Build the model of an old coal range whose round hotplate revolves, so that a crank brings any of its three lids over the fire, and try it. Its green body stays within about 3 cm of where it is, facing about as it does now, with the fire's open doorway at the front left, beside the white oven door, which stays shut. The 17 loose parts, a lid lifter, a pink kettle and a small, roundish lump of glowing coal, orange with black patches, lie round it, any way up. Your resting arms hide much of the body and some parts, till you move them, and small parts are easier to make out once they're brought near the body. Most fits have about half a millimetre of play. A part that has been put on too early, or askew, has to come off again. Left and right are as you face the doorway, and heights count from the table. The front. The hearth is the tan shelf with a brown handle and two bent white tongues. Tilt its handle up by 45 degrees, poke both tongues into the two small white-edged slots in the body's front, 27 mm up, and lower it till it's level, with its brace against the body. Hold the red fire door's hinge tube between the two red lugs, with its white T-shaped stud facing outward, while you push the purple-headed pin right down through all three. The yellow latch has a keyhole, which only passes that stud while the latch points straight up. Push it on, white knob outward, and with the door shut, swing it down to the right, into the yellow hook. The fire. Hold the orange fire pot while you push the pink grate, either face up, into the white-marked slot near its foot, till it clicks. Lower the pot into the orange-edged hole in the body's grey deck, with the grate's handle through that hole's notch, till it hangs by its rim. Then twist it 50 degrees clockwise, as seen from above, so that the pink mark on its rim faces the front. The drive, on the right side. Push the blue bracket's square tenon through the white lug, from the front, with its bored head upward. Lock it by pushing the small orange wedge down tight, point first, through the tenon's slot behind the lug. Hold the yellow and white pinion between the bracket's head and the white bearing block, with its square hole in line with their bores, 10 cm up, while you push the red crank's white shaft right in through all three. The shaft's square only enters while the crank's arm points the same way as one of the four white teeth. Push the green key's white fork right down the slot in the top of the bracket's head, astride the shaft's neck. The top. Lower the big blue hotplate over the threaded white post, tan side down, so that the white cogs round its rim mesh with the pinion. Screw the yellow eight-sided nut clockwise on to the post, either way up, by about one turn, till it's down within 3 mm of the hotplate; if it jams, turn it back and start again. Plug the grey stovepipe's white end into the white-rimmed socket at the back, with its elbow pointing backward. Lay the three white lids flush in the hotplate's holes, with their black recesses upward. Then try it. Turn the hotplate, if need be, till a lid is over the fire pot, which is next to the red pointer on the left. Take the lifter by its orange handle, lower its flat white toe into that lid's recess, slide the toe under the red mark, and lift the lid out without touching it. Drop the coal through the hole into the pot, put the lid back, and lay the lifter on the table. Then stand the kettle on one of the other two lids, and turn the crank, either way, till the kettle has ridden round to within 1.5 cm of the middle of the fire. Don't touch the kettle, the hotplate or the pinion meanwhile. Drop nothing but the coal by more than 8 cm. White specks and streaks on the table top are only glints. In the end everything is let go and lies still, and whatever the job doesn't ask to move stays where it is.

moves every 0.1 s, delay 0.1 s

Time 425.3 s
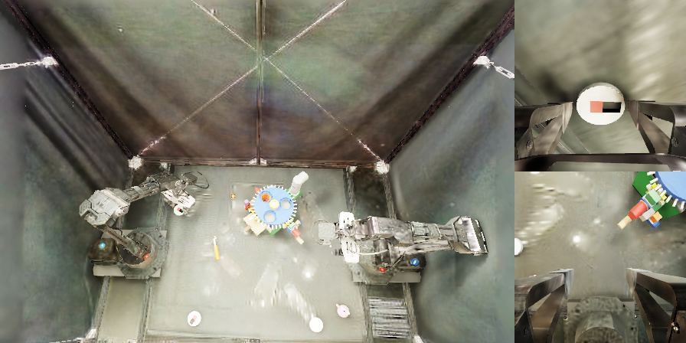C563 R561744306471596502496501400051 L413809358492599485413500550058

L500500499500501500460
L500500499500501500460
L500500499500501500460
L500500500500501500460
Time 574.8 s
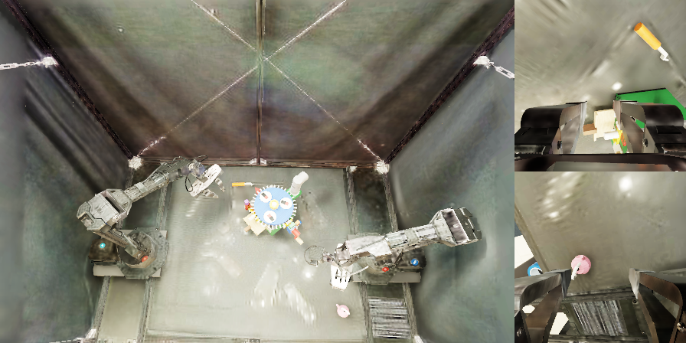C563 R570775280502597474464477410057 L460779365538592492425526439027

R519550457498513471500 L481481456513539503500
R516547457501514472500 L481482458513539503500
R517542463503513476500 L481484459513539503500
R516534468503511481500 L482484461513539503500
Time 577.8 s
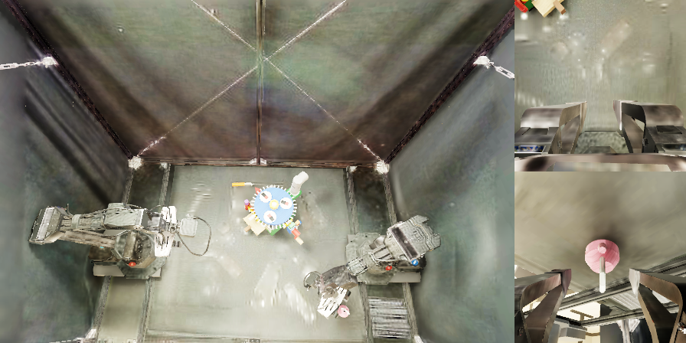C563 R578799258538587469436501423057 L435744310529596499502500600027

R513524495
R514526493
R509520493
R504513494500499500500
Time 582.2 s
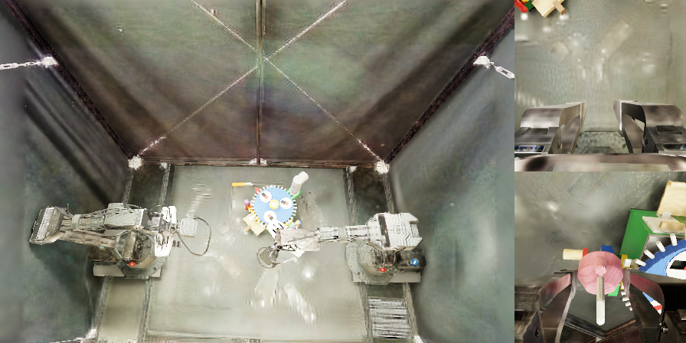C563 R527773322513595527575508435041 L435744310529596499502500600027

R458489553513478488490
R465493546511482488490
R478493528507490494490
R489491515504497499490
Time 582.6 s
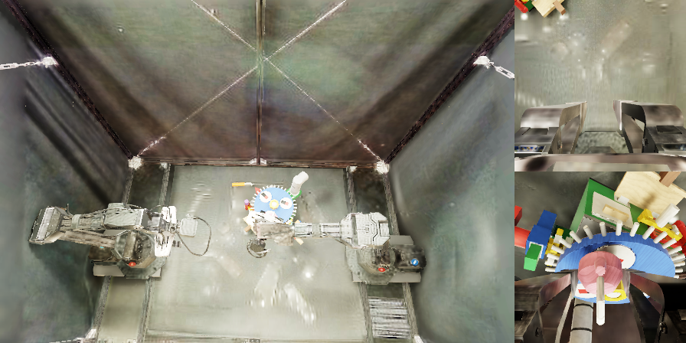C563 R514773339520588543591499459041 L435744310529596499502500600027

R494488507502500503490
R496488505501500503490
R496489504501500503490
R496489504501501503490
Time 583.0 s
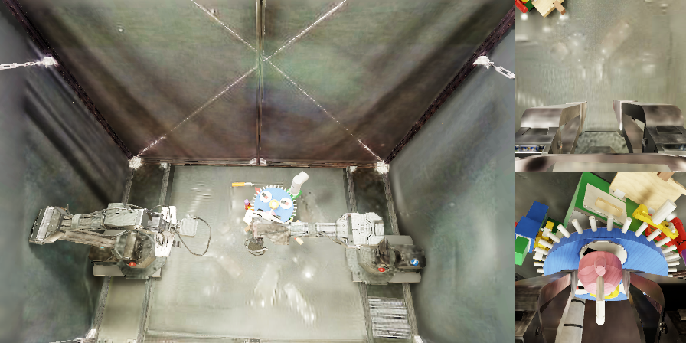C563 R513773340521587545592498461041 L435744310529596499502500600027

R497490503501501503490
R499493502
R500494502
R500495501
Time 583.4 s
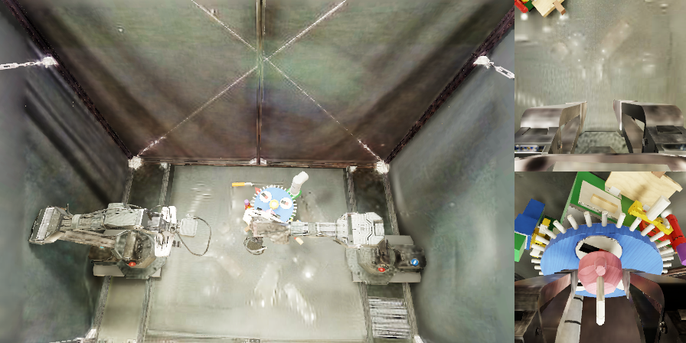C563 R512772341520587546592500461041 L435744310529596499502500600027

R500495501
R499496500
hold
hold
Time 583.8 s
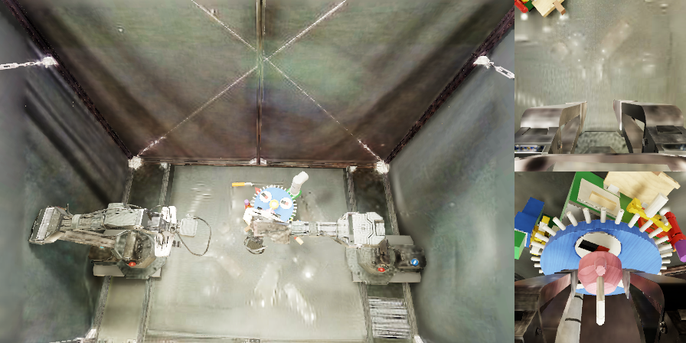C563 R512771341519587546592501461041 L435744310529596499502500600027

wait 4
R501505500
R502509500500500499490
R503513500
R505517501
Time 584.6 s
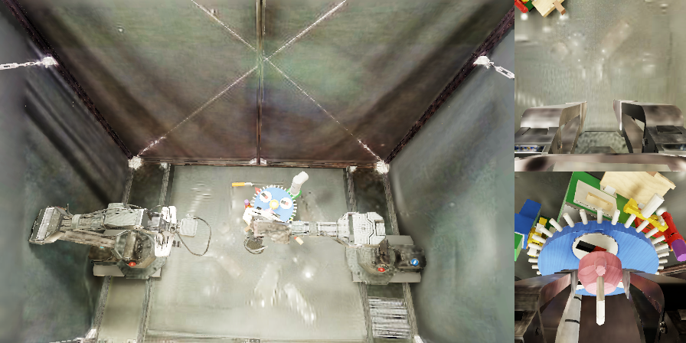C563 R511771341518587546592502461041 L435744310529596499502500600027

R505516501
R505514500
R505513500
R505513500
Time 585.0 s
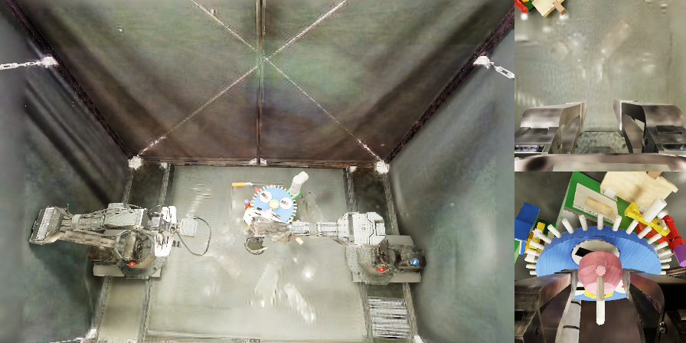C563 R511773341517587546592503461041 L435744310529596499502500600027

R503510501500500498490
R502508500
R503508500
R503508500
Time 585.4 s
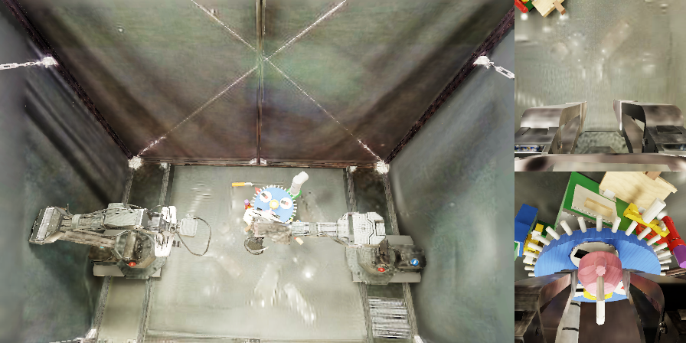C563 R511774341516587546592504461041 L435744310529596499502500600027

R504508500
R503508500
R504508500
R503507500
R503507500
R501505500
R501503500
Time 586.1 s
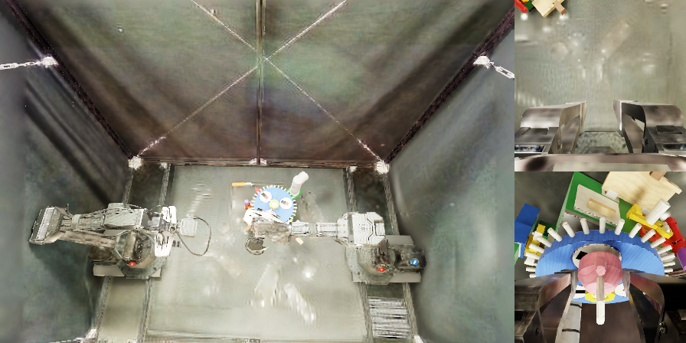C563 R512775341518587546592502461041 L435744310529596499502500600027

R501502500
hold
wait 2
R500500500500500501514
R500501500501500500513
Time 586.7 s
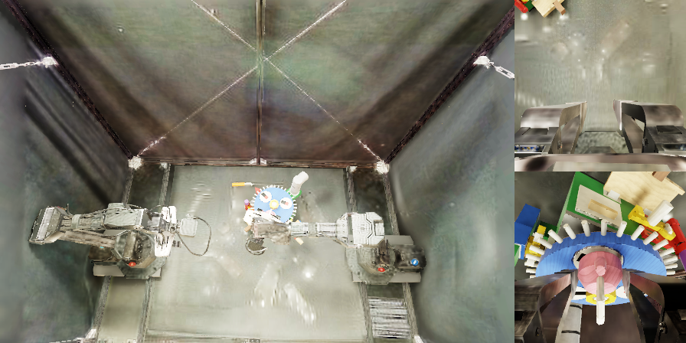C563 R512776341518587546592501461042 L435744310529596499502500600027

R500500500500500500511
hold
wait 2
R498494497500500501500
R496488495
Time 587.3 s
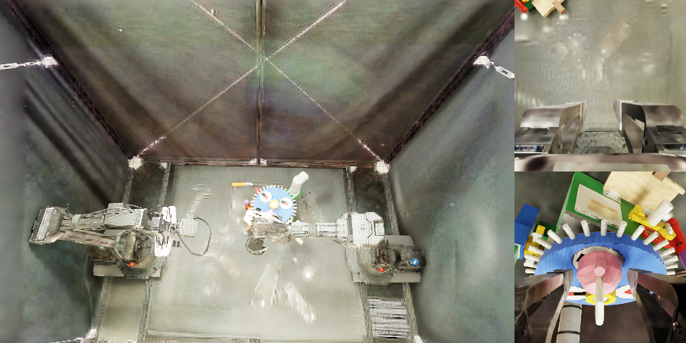C563 R512776342518586547592502461053 L435744310529596499502500600027

R493478489
R490470484
R490468480
R491468479
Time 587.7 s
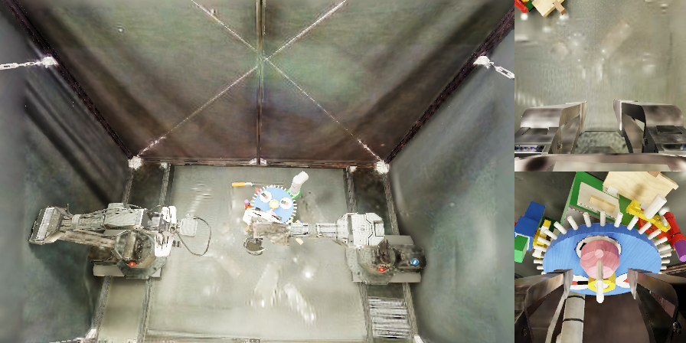C563 R511769339519586547591502459053 L435744310529596499502500600027

R494479486
R495489492
R496495497
R496496498
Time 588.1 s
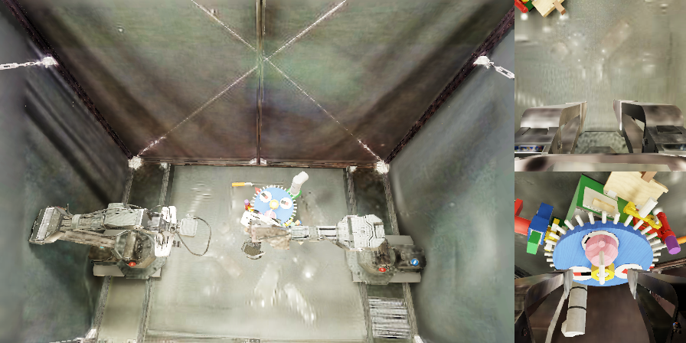C563 R510764335519586547591502459053 L435744310529596499502500600027

R497496497
R497497498
R497498498
R498498498
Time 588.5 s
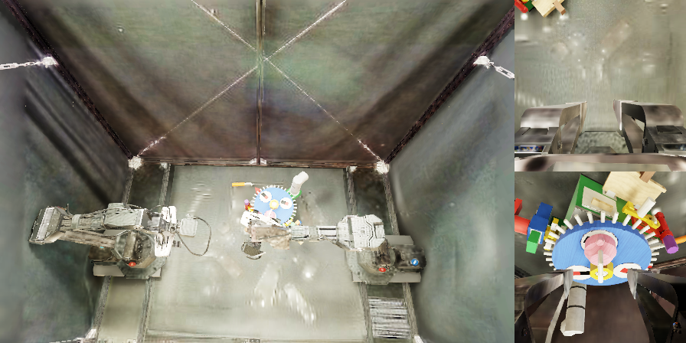C563 R509763335518587547591502460053 L435744310529596499502500600027

R499499498
hold
hold
hold
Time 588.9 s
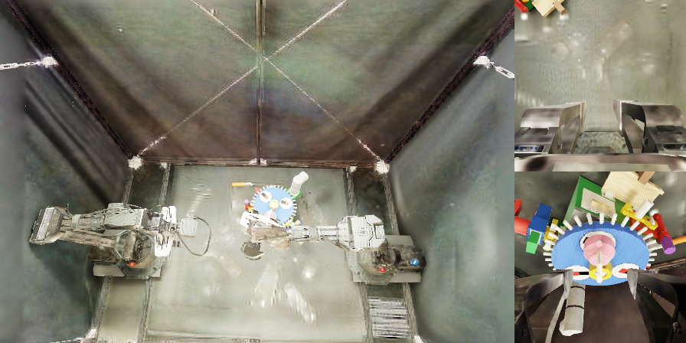C563 R509763335518587547592503460053 L435744310529596499502500600027

hold
R511500495500493497481
R521499490499487494481
R533499482499479491490
R540501479499475490500
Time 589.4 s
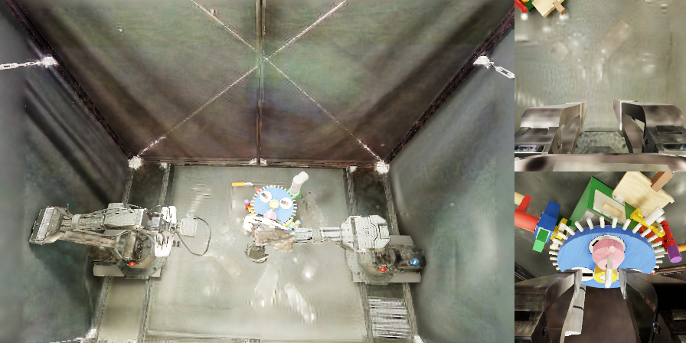C563 R513764332518586547595497470035 L435744310529596499502500600027

R544508477498471489500
R546513477498469487500
R545520479499468485500
R543527480499467484500
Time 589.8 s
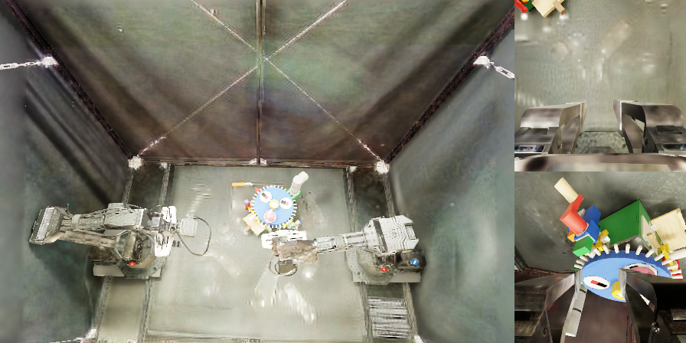C563 R527767324512586550598482507035 L435744310529596499502500600027

R538539484499468481500
R534549486500469477500
R523546491500474479500
R515541495500478482500
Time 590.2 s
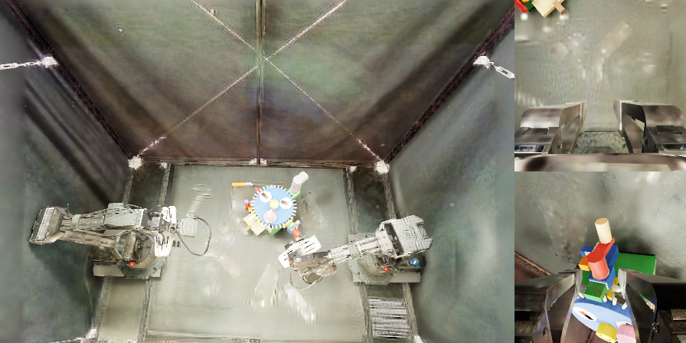C563 R539780317511584553581462544035 L435744310529596499502500600027

R509527500501487488500
R507515501501495493500
R506507502501499496500
R506506503501499497500
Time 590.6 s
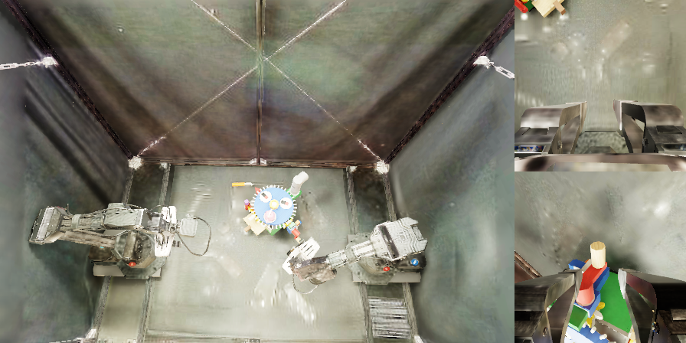C563 R541787316512583554570454555035 L435744310529596499502500600027

R506506503501499497500
R506505503501499497500
R505504502
R503503501
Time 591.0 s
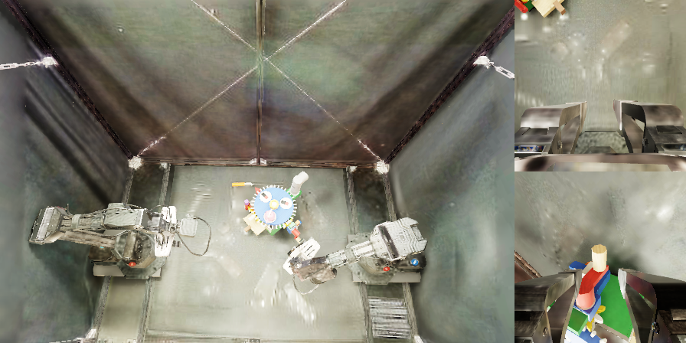C563 R542788316512583555569453555035 L435744310529596499502500600027

hold
hold
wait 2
R502506503501500499500
R505512506501500498500
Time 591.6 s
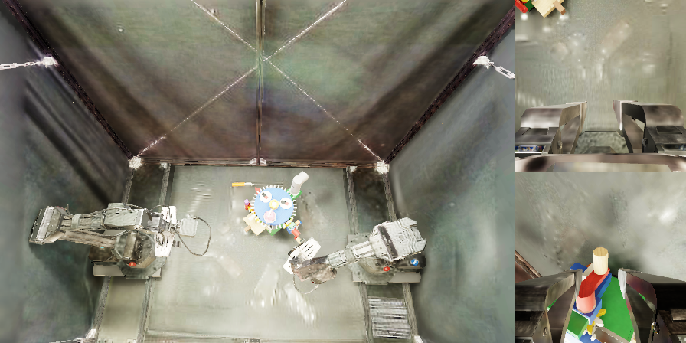C563 R542788317513582555568452555035 L435744310529596499502500600027

R504515510
R504515512
R501511511
R498506508499502502500
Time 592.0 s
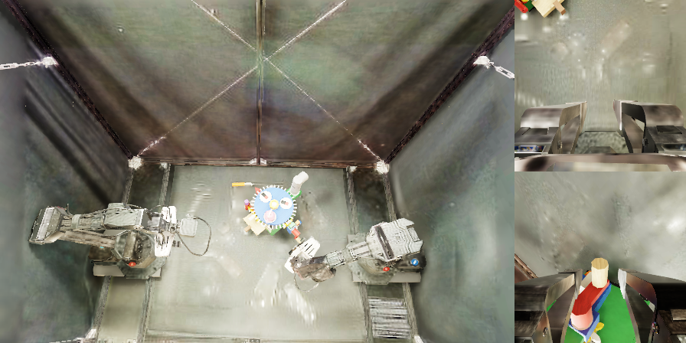C563 R543793319514582556566450556035 L435744310529596499502500600027

R498502505500502502500
R499501503
R501500502
R501500502
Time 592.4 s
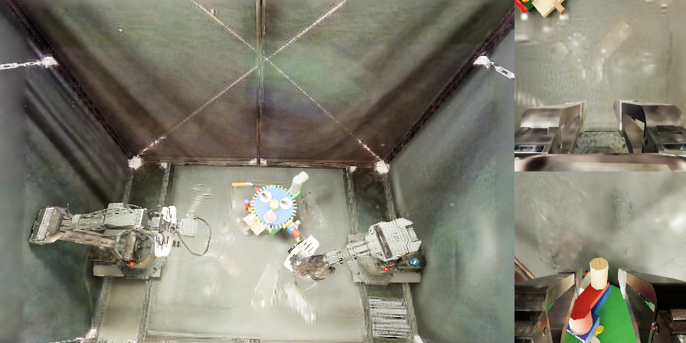C563 R543794320513582555567451556035 L435744310529596499502500600027

hold
hold
hold
hold
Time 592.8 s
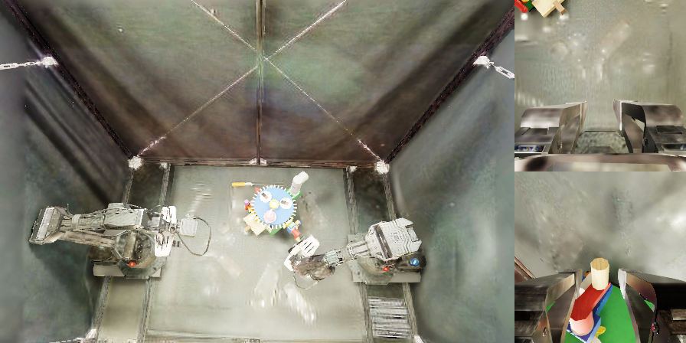C563 R543794320514582555567451556035 L435744310529596499502500600027

R499499500500500501465
R499499500500500501465
R500499500500500500480
R500499500500500500485
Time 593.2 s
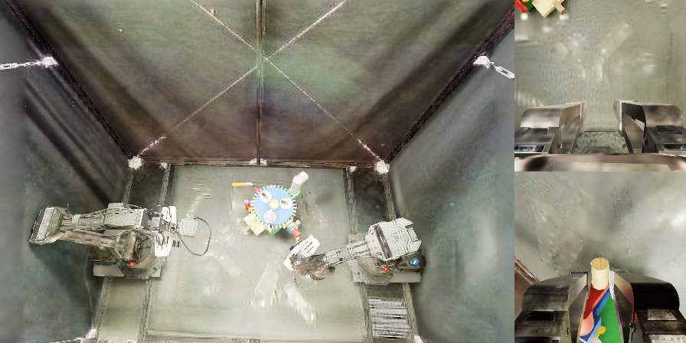C563 R543794321513582556568451555016 L435744310529596499502500600027

R500499500500500500485
R500500500499500500485
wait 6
R502499501
R505498503
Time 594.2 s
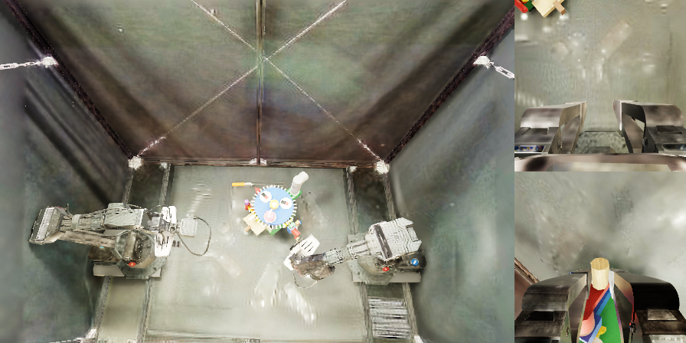C563 R543794321514582555568452555016 L435744310529596499502500600027

R508496507
R510495509
R512491511
R512487512
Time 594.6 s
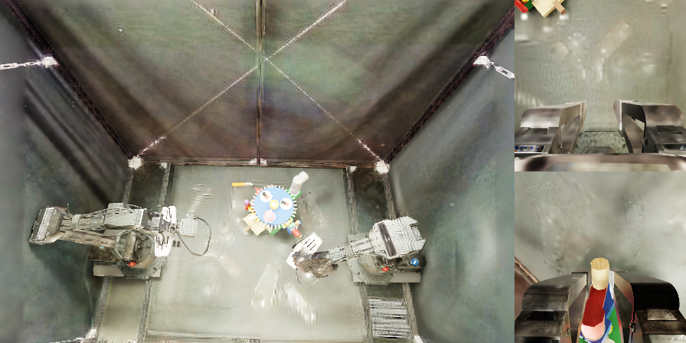C563 R546793323514583554567452556016 L435744310529596499502500600027

R509482510501500502490
R506477507
R502476504
R498476500
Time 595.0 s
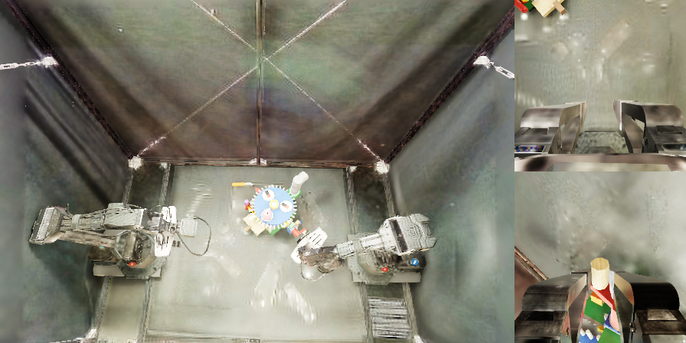C563 R550787326513583554568453556016 L435744310529596499502500600027

R494478498
R492480496
R490485494
R489488493501501500490
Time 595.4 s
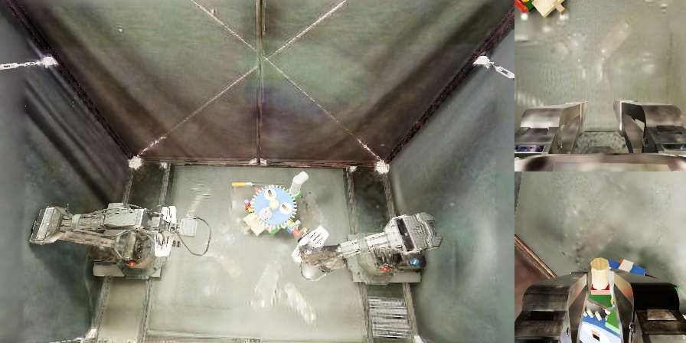C563 R549781325513583554568452556016 L435744310529596499502500600027

R488490492
R487492492
R486494491
R486496490
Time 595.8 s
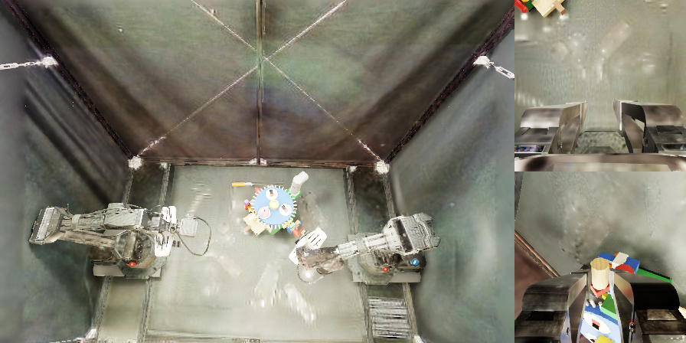C563 R546778323514583554568452555016 L435744310529596499502500600027

R485499490
R484501489
R484504488
R484507487
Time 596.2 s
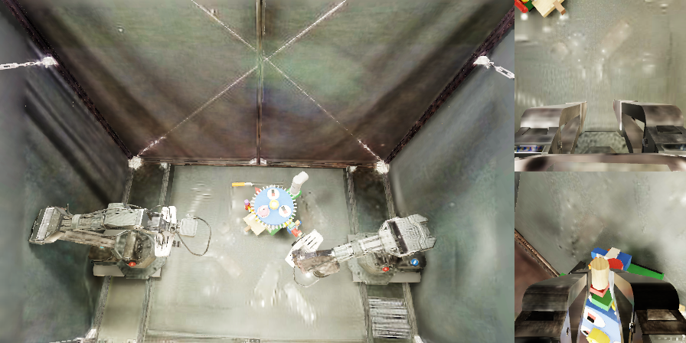C563 R543778321514582555568452555016 L435744310529596499502500600027

R486511489
R487514490
R491519492
R494523494500501499490
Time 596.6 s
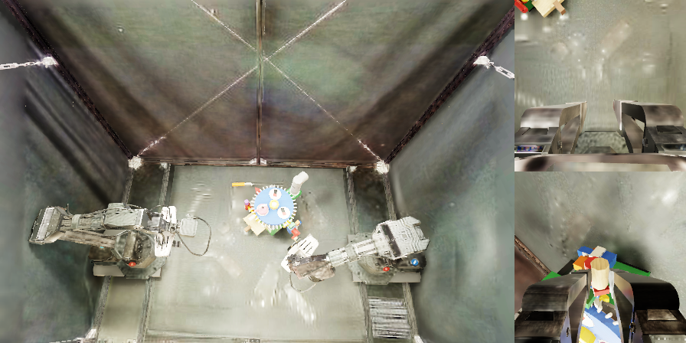C563 R539781317513582555568452556016 L435744310529596499502500600027

R498525498
R502526502
R507523506
R511521509
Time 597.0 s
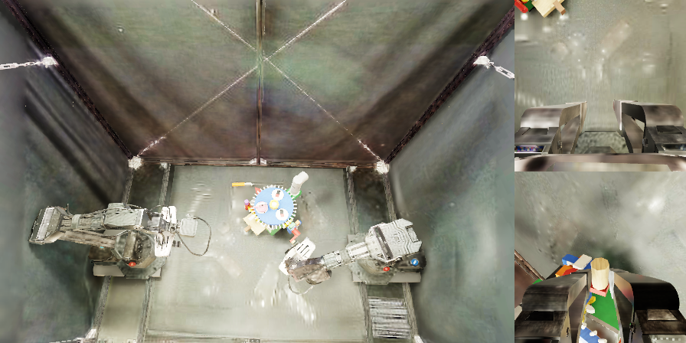C563 R538788316513583554567453557016 L435744310529596499502500600027

R514516513
R517512516501502500490
R518505518
R518498518
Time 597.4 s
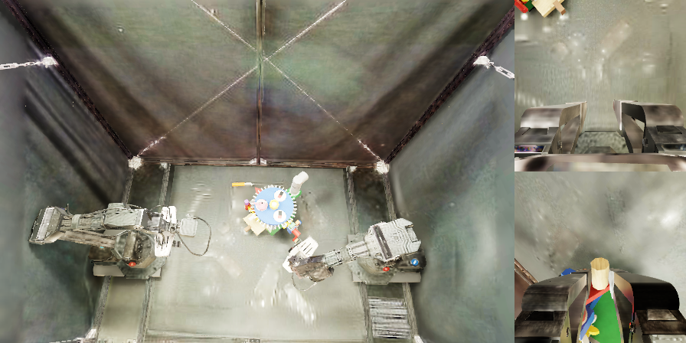C563 R542794319513583554567452557016 L435744310529596499502500600027

R516491516
R515486515
R510481511
R505477508502500502490
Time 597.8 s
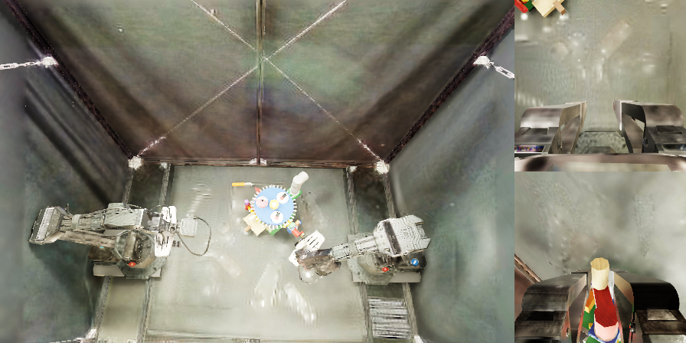C563 R548791324514583554568452556016 L435744310529596499502500600027

R501475504
R499476501
R495478498
R492480496
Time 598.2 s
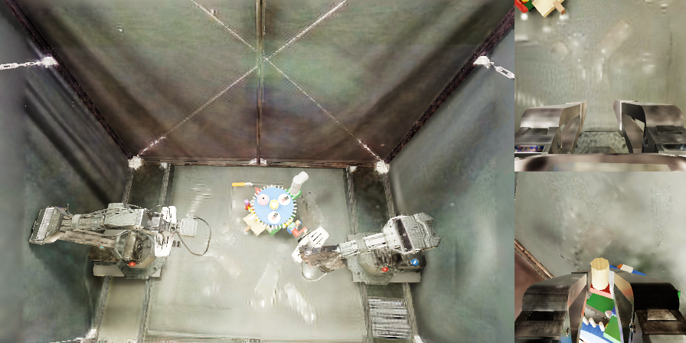C563 R550784326513583555568452556016 L435744310529596499502500600027

R491485494500500500490
R489487493
R488489492
R487492491
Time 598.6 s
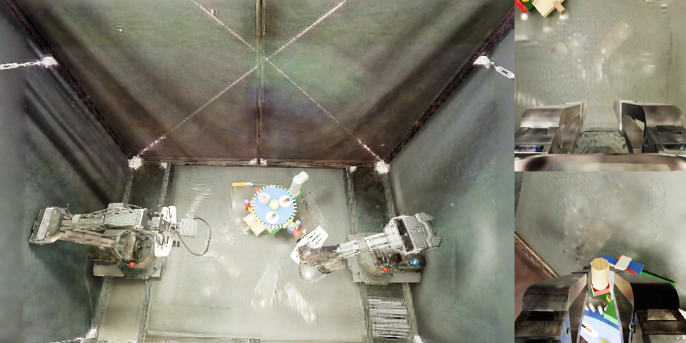C563 R548779324513583554568453556016 L435744310529596499502500600027

R486495492
R486496491
R487498491
R487499490
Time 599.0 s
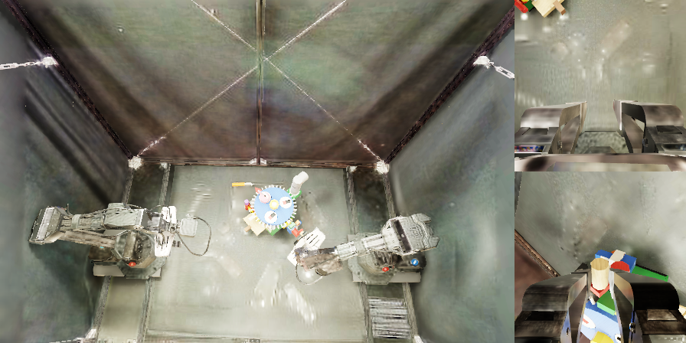C563 R545778322514583554568452556016 L435744310529596499502500600027

R489500492
R491500493
R493500494
R493500495
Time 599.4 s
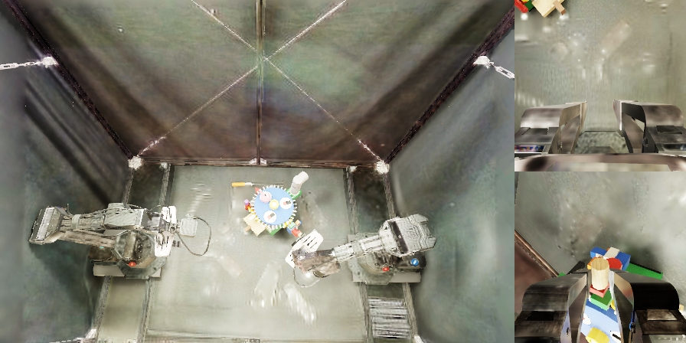C563 R543778321514583555568452555016 L435744310529596499502500600027

R494500496
R494500496
R494500496
R495500496
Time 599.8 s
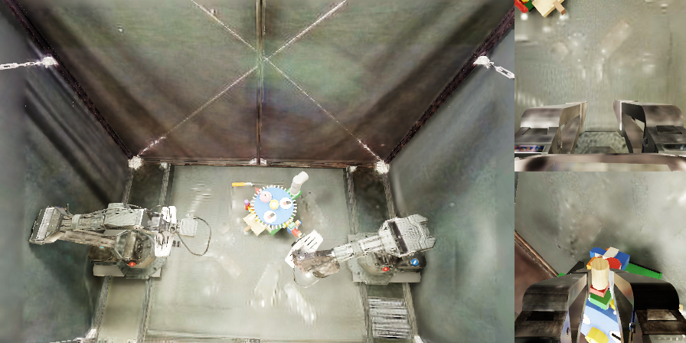C563 R543778320514583555568452555016 L435744310529596499502500600027

R496500497
R497499498
R498499499
hold
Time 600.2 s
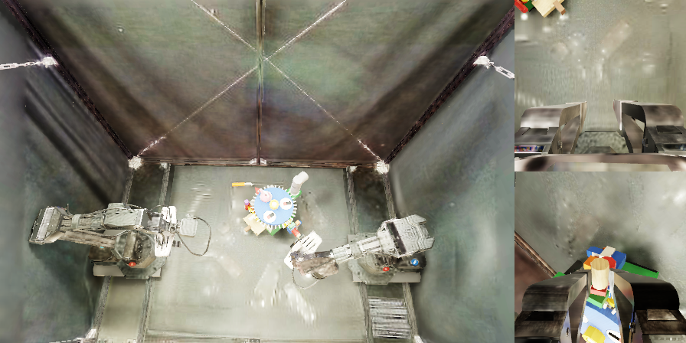C563 R542778320514583555568452556016 L435744310529596499502500600027

hold
R499499500501500500519
R499499500501500500519
R500500500500500500515
R502502501
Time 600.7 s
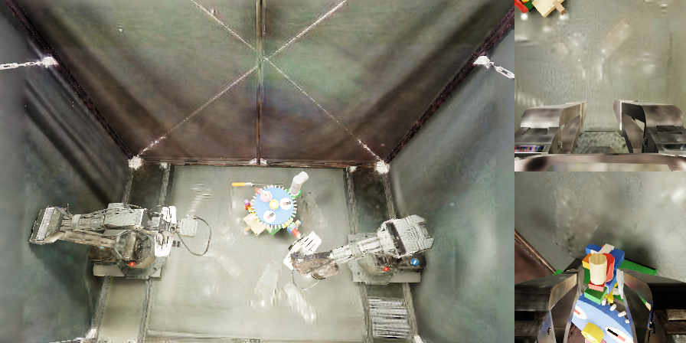C563 R541777319513582555568452556032 L435744310529596499502500600027

R502502502
R502501502
R502501502
R502501501
R501501501
R502501501
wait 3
R499495498
R497490495500500501500
R495482490
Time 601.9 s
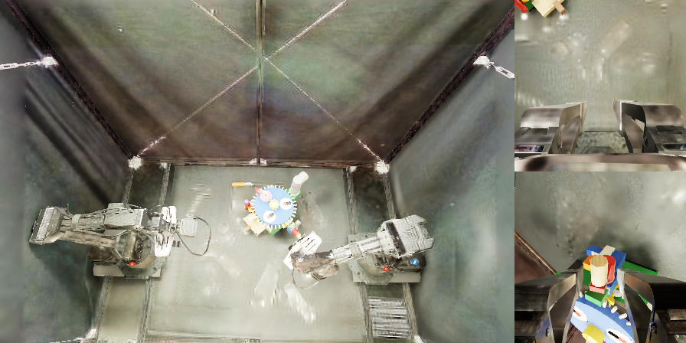C563 R542777319514582555568452555033 L435744310529596499502500600027

R493475485
R493474482
R493474481
R500479487497506507500
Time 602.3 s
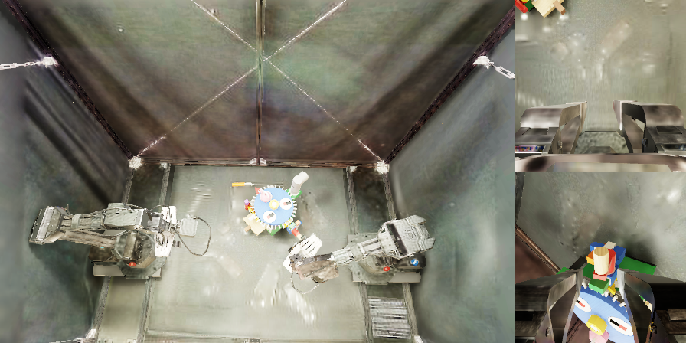C563 R541771316515582555569451554033 L435744310529596499502500600027

R506484491496513512500
R509484494494522518500
R511484496494527521500
R512484496493530521500
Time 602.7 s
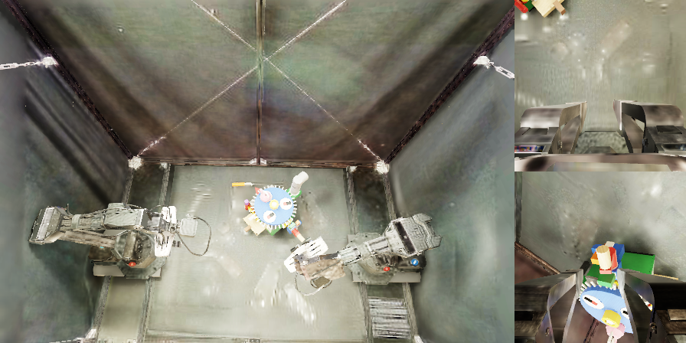C563 R542766312511586549585466541033 L435744310529596499502500600027

R512485496492531521500
R513485495491532520500
R512486495491532520500
R512486495491532519500
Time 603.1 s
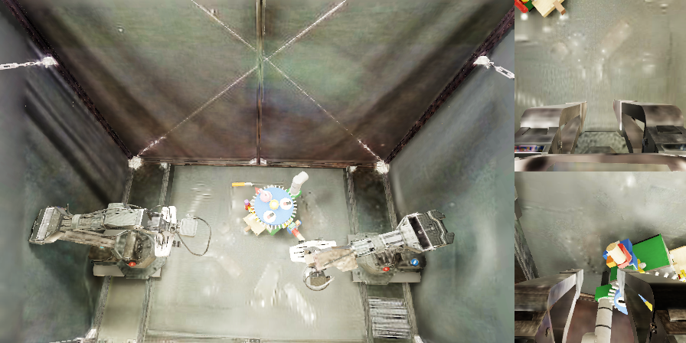C563 R547761311506592538600492504033 L435744310529596499502500600027

R512486495490532518500
R511486495489532517500
R511487495489532516500
R511487495489533516500
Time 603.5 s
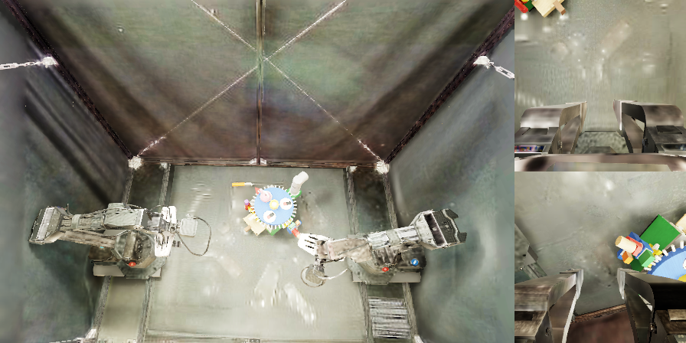C563 R551757310498596527592512463033 L435744310529596499502500600027

R511487494488533515500
R510486494488534515500
R510486495487534514500
R510487495487533513500
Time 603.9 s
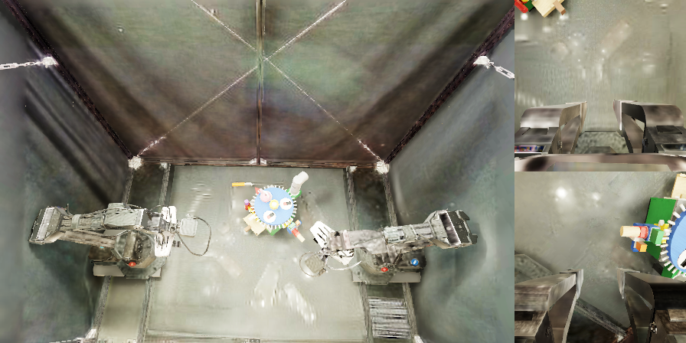C563 R556752308489598516564520426033 L435744310529596499502500600027

R510487495486533513500
R509488494485533512500
R509487494485533512500
R506489495486529510500
